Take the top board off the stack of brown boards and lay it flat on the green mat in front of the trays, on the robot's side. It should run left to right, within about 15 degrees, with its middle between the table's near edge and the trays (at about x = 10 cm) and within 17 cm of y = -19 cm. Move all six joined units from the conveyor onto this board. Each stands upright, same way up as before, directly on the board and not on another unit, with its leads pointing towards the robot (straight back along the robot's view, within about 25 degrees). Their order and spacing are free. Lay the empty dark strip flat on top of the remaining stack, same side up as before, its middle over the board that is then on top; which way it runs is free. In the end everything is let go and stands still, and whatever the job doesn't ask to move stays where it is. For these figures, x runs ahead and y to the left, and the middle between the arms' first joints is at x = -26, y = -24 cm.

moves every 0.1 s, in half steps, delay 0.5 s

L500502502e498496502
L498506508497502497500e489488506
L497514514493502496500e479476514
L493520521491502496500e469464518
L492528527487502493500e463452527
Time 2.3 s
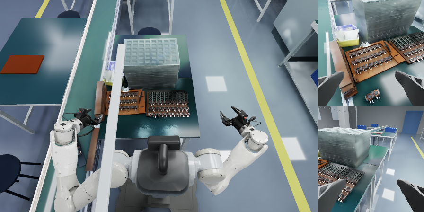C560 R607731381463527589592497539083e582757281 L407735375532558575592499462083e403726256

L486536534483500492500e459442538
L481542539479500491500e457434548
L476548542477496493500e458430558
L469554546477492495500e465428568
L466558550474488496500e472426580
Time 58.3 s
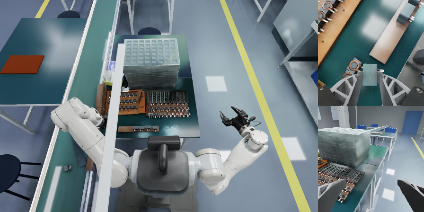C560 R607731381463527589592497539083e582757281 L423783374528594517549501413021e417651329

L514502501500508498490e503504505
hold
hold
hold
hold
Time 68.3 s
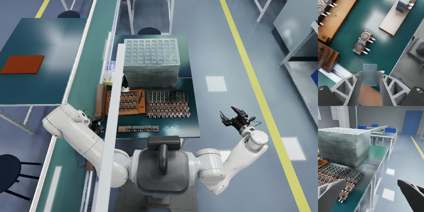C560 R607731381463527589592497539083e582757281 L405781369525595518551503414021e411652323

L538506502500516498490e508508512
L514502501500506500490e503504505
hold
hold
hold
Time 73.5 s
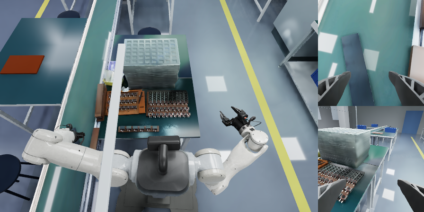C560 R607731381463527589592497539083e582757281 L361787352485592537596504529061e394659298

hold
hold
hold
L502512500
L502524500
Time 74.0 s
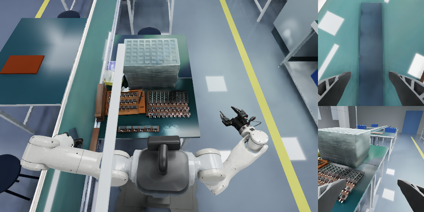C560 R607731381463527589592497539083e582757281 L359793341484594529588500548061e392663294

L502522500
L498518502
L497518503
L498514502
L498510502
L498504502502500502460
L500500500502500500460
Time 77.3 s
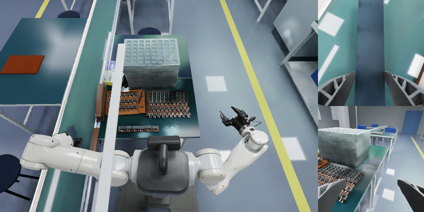C560 R607731381463527589592497539083e582757281 L358790342483594530588501547045e394660295

L501436682499522512490e540520599
L544460690499522504490e544536600
L586488687501522496490e544550596
L618512671502522490490e547560586
L636532645501518484490e545566575
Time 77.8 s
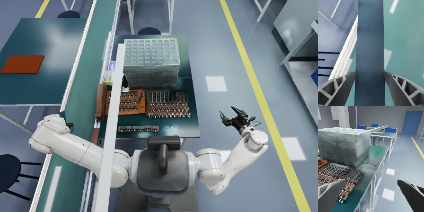C560 R607731381463527589592497539083e582757281 L341773367472592528591516538045e400658311

L637542614500514482490e542568560
L621544582500512482490e535562545
L592536555500508484490e526550530
L553524528500504490490e515532516
L516508512e505512505
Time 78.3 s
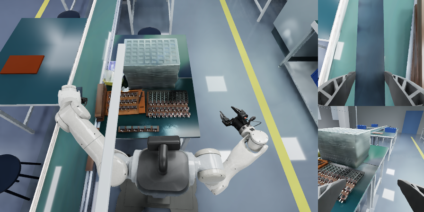C560 R607731381463527589592497539083e582757281 L362768414481592533597513519045e411668335

hold
hold
hold
hold
L500504500
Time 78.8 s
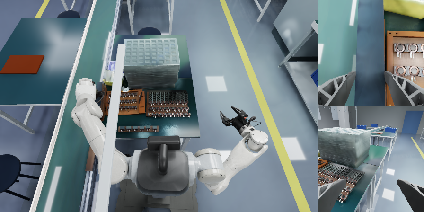C560 R607731381463527589592497539083e582757281 L387777430497594534599499511045e418680344

L500506500
L500510500
L500510500
L500508502
L500506502
L500508500
L502508500
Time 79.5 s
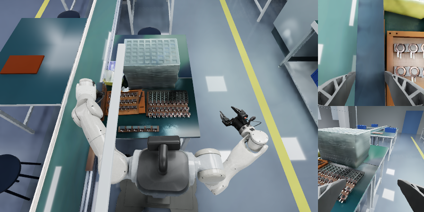C560 R607731381463527589592497539083e582757281 L386778430497594534599499511045e418681345

L502508500
L500508502
L500506502
hold
hold
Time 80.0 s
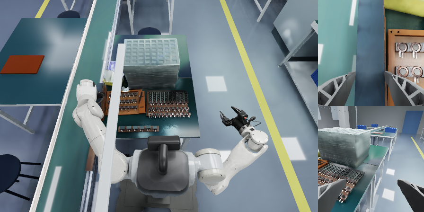C560 R607731381463527589592497539083e582757281 L386780430497594534599500511045e419683345

hold
hold
L500502498498500500518
L500502498498500500518
L500500498500500500514
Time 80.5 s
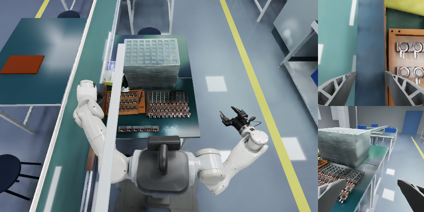C560 R607731381463527589592497539083e582757281 L386781430497594534599500511045e419684345

hold
hold
hold
hold
L498488500
L498476500
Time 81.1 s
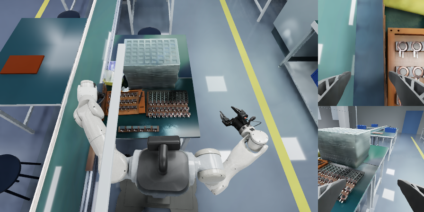C560 R607731381463527589592497539083e582757281 L387782430497594534599499510061e419684345

L500470500
L500478498
L498478498
L498476498
L500472500
L500472500
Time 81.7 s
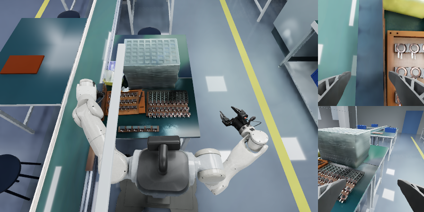C560 R607731381463527589592497539083e582757281 L387778430497594534599499511061e418682345

L498472498
L500472498
L500472498
L500472500
L500482500
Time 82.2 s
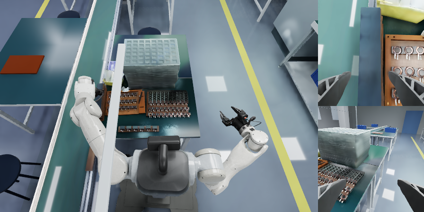C560 R607731381463527589592497539083e582757281 L387772430497594534599499511061e418677344

L500494498e509492504
Le509496504
hold
hold
hold
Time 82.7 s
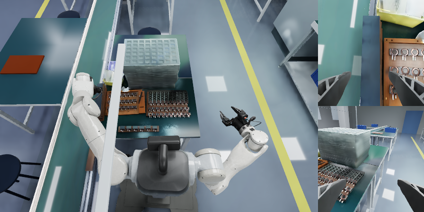C560 R607731381463527589592497539083e582757281 L386765430497594534599499511061e418673342

hold
hold
hold
hold
hold
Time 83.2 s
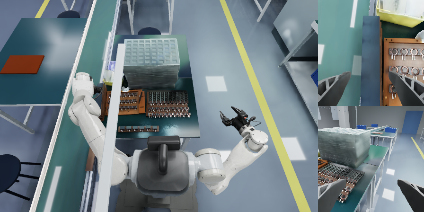C560 R607731381463527589592497539083e582757281 L386764430497594534599499511061e419672343

hold
hold
hold
hold
hold
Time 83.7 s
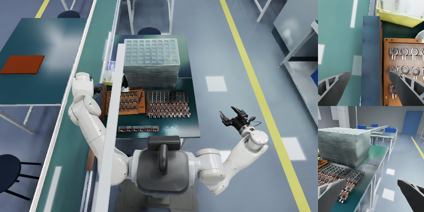C560 R607731381463527589592497539083e582757281 L386764430497594534599499511061e419672343

hold
hold
hold
hold
hold
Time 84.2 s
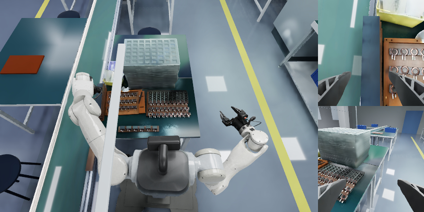C560 R607731381463527589592497539083e582757281 L386764430497594534599499511061e419672343

done
